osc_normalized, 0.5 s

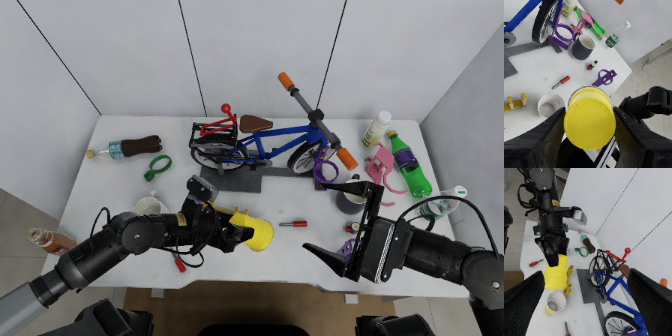R 162 -107 407, 42 86 -28, 85 -26 46, 95. L 186 31 275, 25 -75 -61, -62 -61 50, 51. Camera 1 -6 850, 49 2 -87, 3 -100 -1

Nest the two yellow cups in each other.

[0.000, 0.000, 0.000, 0.000, 0.000, 0.000, -0.91, 0.009, -0.126, 0.461, -0.411, 0.093, 0.064, 0.01]
